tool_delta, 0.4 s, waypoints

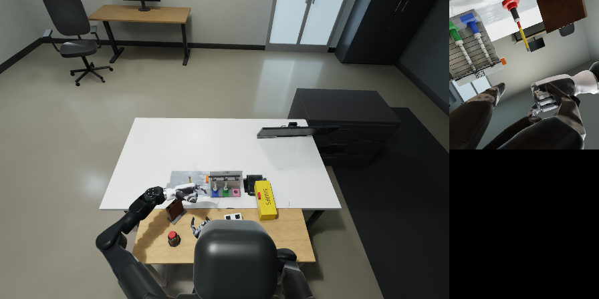R -86 948 405, -24 10 97, -91 -37 -19, 54, tips 4 88 179, 5 159 194, -8 97 125, -27 96 127, -46 98 126. L -86 824 454, 68 -51 -53, 67 14 73, 55, tips 37 88 158, 40 163 168, 39 104 106, 57 107 99, 74 111 95. Camera 1144, 2 75 66, 100 -3 0

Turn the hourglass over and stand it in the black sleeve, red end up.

R493486503502501505505t500501500i500500500l500500500 L500500500500501501506t500501500i500499500m500500500
